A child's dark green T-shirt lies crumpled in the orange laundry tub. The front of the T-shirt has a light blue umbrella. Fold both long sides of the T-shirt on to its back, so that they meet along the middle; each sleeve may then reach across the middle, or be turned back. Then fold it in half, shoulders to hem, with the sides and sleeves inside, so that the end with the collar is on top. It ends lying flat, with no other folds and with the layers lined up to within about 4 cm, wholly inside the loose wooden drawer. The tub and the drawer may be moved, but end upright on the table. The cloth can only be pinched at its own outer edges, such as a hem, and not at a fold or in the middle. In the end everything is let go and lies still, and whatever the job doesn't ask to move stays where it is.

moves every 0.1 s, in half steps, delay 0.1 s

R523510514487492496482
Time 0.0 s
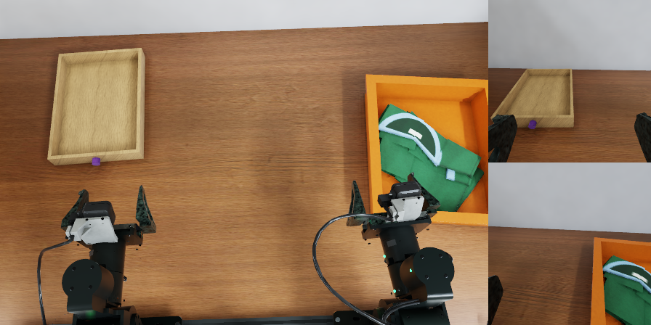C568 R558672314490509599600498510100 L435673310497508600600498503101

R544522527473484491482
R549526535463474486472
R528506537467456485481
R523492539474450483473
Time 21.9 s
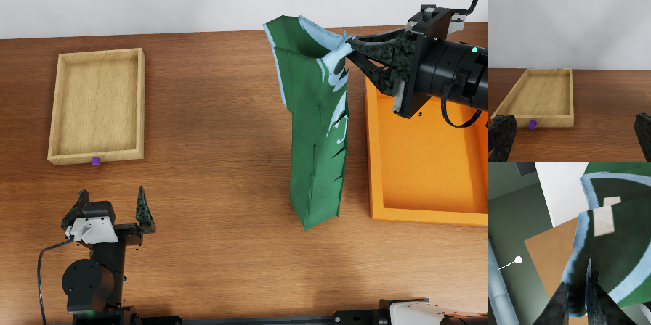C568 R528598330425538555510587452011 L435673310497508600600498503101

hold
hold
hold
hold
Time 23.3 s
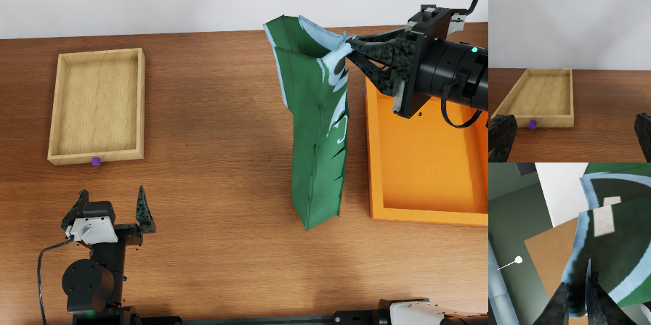C568 R528598330425538555510587452011 L435673310497508600600498503101

hold
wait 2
R470502496499490502490 L484502499493494502460
R439504493501482503490 L468504500486488504460
R419508490499478502490 L456502500479484506474
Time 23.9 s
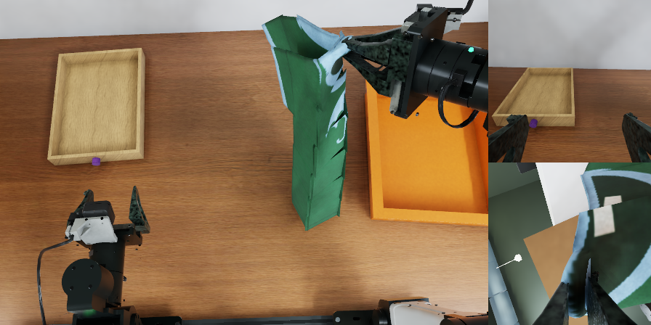C568 R525597329424537553511588454011 L434675310495511599600498506071

R442518496493484502490 L468486500487492508492
R443522500491486501490 L469482498489492509481
R434524503494484500490 L467484498487492508484
R418524498494480500490 L460488499483490507492
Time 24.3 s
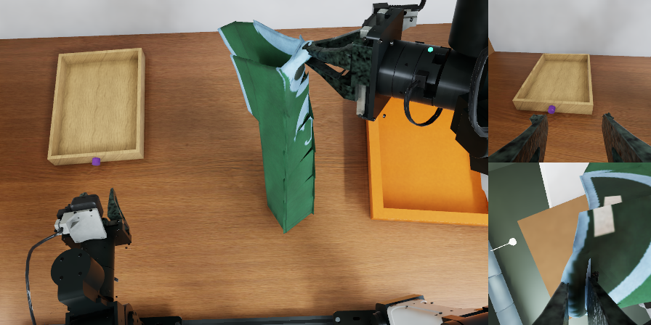C568 R513597327417535544515589457011 L427677310485522597599501515043

R441524501492486499490 L470484501487494506500
R442524502492486499490 L469486498485494506500
R434520501496484501490 L463486498484494503500
R419518496497480501490 L453486497482490504500
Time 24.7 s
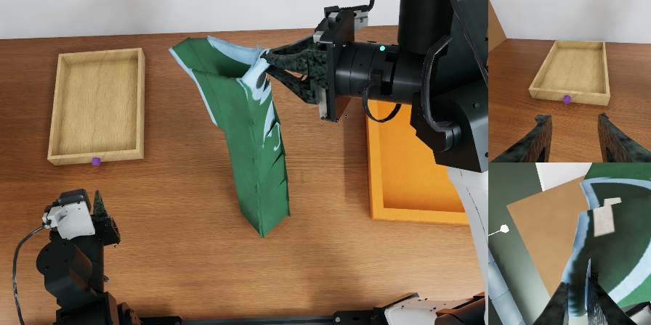C568 R501599325412535534519589458011 L420678309478532592597504522039

R439516499496486501490 L468484500488496504500
R439516499496486501490 L467486498489496503500
R434510497497484501490 L460486495487494502500
R418508492499478502490 L447488493483490501500
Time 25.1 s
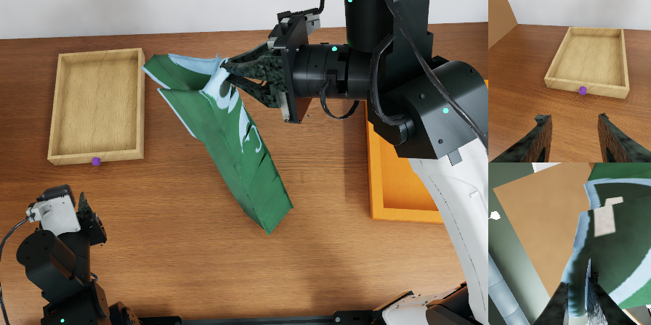C568 R489602324409535523523588459011 L413679308472542586596505529039

R440504497499484502490 L463484498489494501500
R439502494500484506490 L461486496487496500500
R432496490501480509490 L454488491486494497500
R419500484501476511490 L442490489485490495500
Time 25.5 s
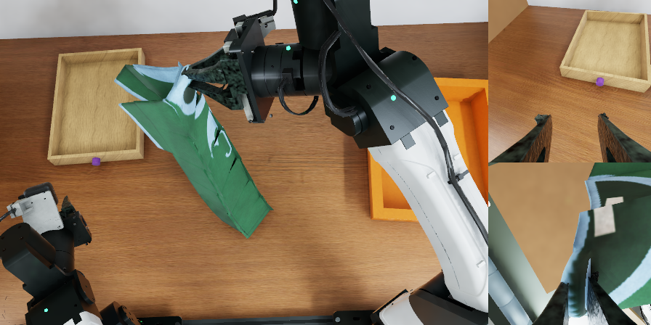C568 R477604324407534515526588461011 L405680306467551579593506535039

R437506487497480508490 L458488494490496499500
R439508488496480507490 L456488492491496497500
R431504486497478509490 L448490485491494495500
R417504483498474512490 L437492481488490492500
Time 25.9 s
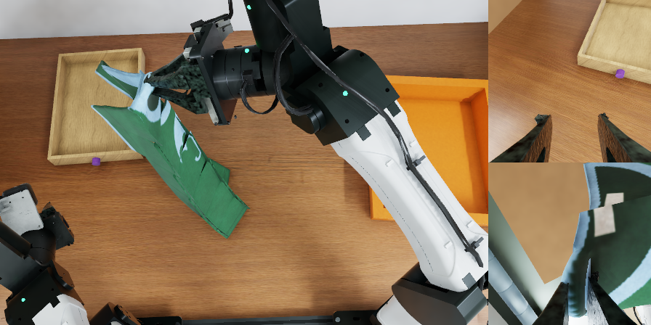C568 R466605322405530505526590464011 L397682303464560571591505542039

R438508484497480509490 L455490489493496496500
R437508486495480509490 L454490487494496494500
R434504484497478509490 L448494479494494492500
R418510481497474509490 L433494474493490489500
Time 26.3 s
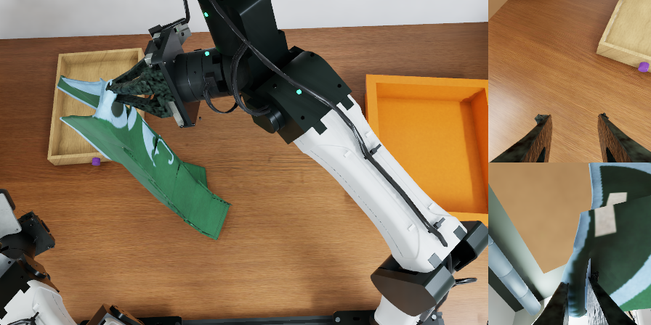C568 R454606320403524495524591467011 L388685299464569563587501549039

R437514486496478507490 L451492482496496492500
R459518484494474506490 L474486496
R476514484495470509490 L490480505503506503500
R515510482495470509490 L496480507505506504500
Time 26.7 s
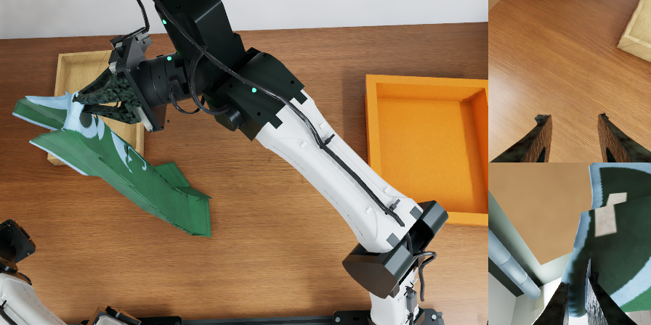C568 R443610318404521483525591468011 L381686295465573558585498553039

R552514482492472504490 L494482506505504504500
R582520483491474501490 L494482506
R576498487499482504490 L494484506
R583480477504480508490 L494484504
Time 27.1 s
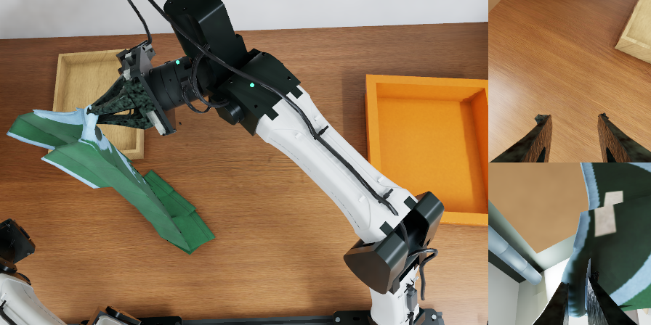C568 R447617318406520471530588464011 L381686295465573559585498552039

R590480471505478510490 L497490503
R602490473503476509490 L499496502
R582490481505480510490
R580490482512488515490
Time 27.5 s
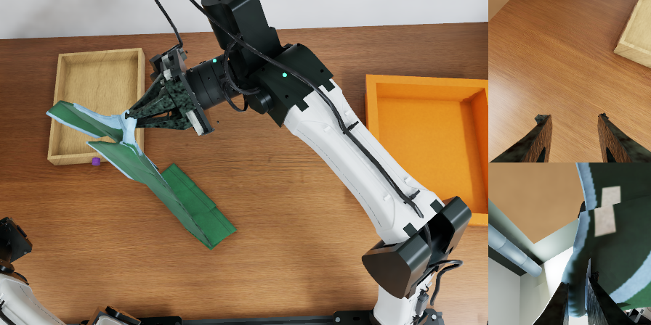C568 R459618316409520464534586462011 L380684296465572560586498552039

R584494482515494518490
R599498482514500515490
R579488484514500515490
R575496485512500515490
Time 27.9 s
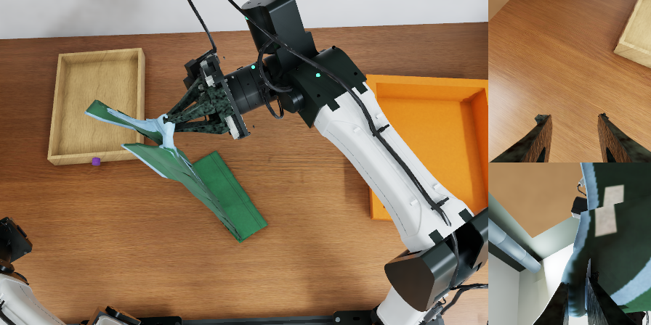C568 R471621316408518465531588464011 L380684296465572560586498552039

R578510486510500514490
R589518494511504512490
R568508491511502512490
R563512494520500509490
